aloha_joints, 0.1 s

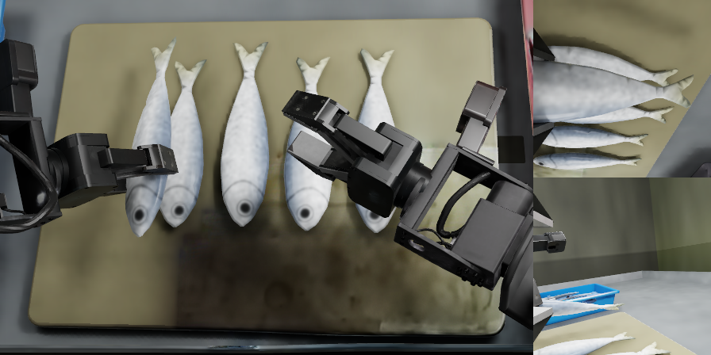R joints -43 -49 81 -118 -145 -10 10, 409 43 982, 51 86 -5, -12 2 -99, 73. L joints -28 74 -43 -114 139 36 35, 386 208 910, 27 -53 -80, 14 -81 58, 56. Camera 153 -2 1624, 30 11 -95, 3 -99 -10
[-0.490, 1.298, -0.754, -1.981, 2.428, 0.634, 0.608, 0.52, -0.751, -0.861, 1.417, -2.061, -2.533, -0.179, 0.175, 0.69]

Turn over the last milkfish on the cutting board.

[-0.477, 1.303, -0.745, -1.960, 2.453, 0.652, 0.515, 0.46, -0.740, -0.852, 1.419, -2.079, -2.533, -0.209, 0.159, 0.68]
